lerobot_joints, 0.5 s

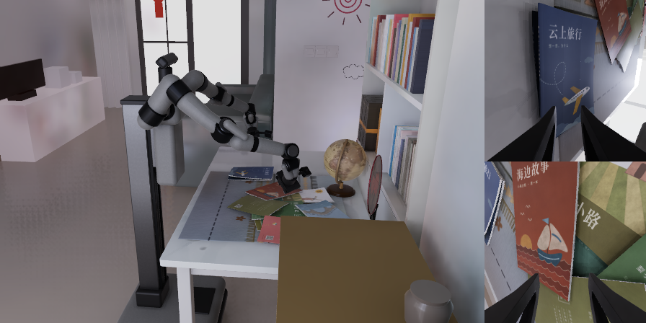R joints -49 4 -43 -44 28 59 -60, 492 -3 83, -21 65 -73, 52 -56 -65, 42. L joints -35 61 -37 -39 39 43 -95, 336 477 101, 17 -77 -61, -1 -62 78, 22. Camera 461 -1761 845, -8 94 -34, 100 9 0
{"right_j1.pos": -49.0, "right_j2.pos": 4.2, "right_j3.pos": -43.4, "right_j4.pos": -43.8, "right_j5.pos": 27.9, "right_j6.pos": 59.3, "right_j7.pos": -59.8, "right_grip.pos": 47, "left_j1.pos": -34.6, "left_j2.pos": 61.0, "left_j3.pos": -37.0, "left_j4.pos": -39.0, "left_j5.pos": 38.7, "left_j6.pos": 42.5, "left_j7.pos": -94.6, "left_grip.pos": 24}

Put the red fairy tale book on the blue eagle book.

{"right_j1.pos": -46.3, "right_j2.pos": -0.6, "right_j3.pos": -38.8, "right_j4.pos": -40.2, "right_j5.pos": 21.2, "right_j6.pos": 60.1, "right_j7.pos": -60.8, "right_grip.pos": 49, "left_j1.pos": -34.6, "left_j2.pos": 61.0, "left_j3.pos": -37.0, "left_j4.pos": -39.0, "left_j5.pos": 38.7, "left_j6.pos": 42.5, "left_j7.pos": -94.6, "left_grip.pos": 25}
